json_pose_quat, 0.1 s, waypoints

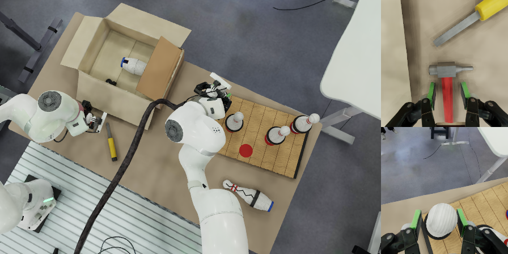R 707 -135 165, 71 -17 -68, -23 -97 1, 57. L 388 316 16, 0 0 -100, -99 -16 0, 43. Camera 372 -188 1262, 15 9 -99, 44 -90 -1
{"right": {"position": [0.707, -0.135, 0.165], "rotation": [0.050, 0.912, -0.102, 0.395], "gripper": 0.057}, "left": {"position": [0.388, 0.316, 0.016], "rotation": [0.001, 0.762, -0.648, 0.000], "gripper": 0.043}}

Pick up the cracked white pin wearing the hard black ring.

{"right": {"position": [0.658, -0.126, 0.195], "rotation": [0.049, 0.910, -0.101, 0.399], "gripper": 0.056}, "left": {"position": [0.389, 0.316, 0.017], "rotation": [0.002, 0.761, -0.649, -0.001], "gripper": 0.042}}
